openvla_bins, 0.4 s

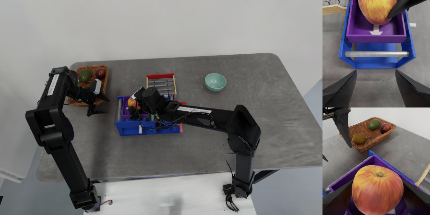R -114 -22 853, -62 -17 76, 66 -63 40, 74. L -253 -7 865, 67 39 64, 6 83 -56, 60. Camera 865, -1 -57 -82

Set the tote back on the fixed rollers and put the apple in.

128 132 133 128 128 128 96 128 128 128 128 128 128 177
